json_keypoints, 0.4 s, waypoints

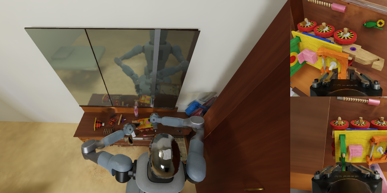R 561 28 147, 49 9 -87, -18 98 0, 8. L 536 175 91, 63 -26 -73, -16 88 -45, 24. Camera -124 76 1340, 66 2 -75, 3 -100 0
{"right": {"points": [501.9, 17.6, 250.9, 563.2, 14.3, 146.9, 558.2, 41.8, 146.8]}, "left": {"points": [461.0, 207.2, 179.0, 532.6, 194.9, 80.9, 539.6, 155.9, 100.9]}}

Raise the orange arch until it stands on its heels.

{"right": {"points": [502.1, 17.2, 251.0, 562.7, 17.8, 146.9, 559.1, 37.5, 146.8]}, "left": {"points": [458.4, 219.8, 186.4, 532.7, 191.8, 93.7, 539.1, 156.7, 120.2]}}
